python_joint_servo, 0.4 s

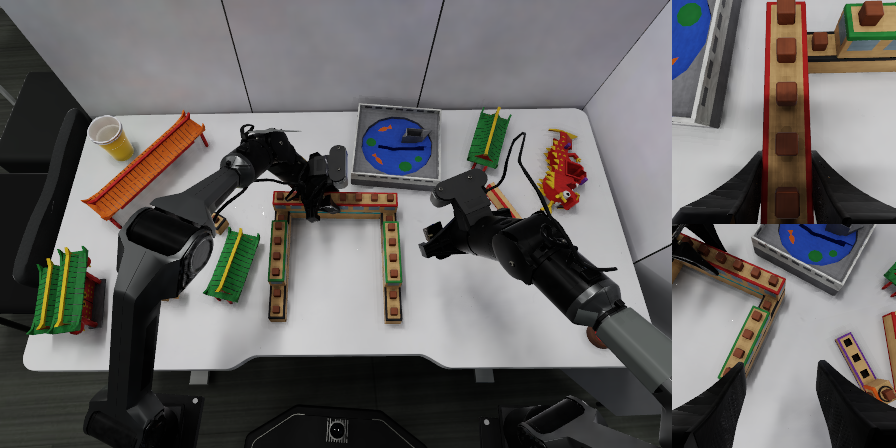R joints 28 76 -51 -3 38 3, 299 -166 203, 48 23 -85, 42 -91 0, 51. L joints -23 133 -102 -34 54 87, 425 19 55, -1 -50 -86, -100 1 0, 31. Camera 2 -5 852, 42 2 -91, 1 -100 -2
right.servo_j([0.491, 1.326, -0.890, -0.051, 0.664, 0.048])
right.gripper.move(0.051)
left.servo_j([-0.410, 2.325, -1.783, -0.601, 0.950, 1.517])
left.gripper.move(0.031)

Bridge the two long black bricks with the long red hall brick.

right.gripper.move(0.052)
left.servo_j([-0.413, 2.371, -1.751, -0.555, 0.945, 1.513])
left.gripper.move(0.000)
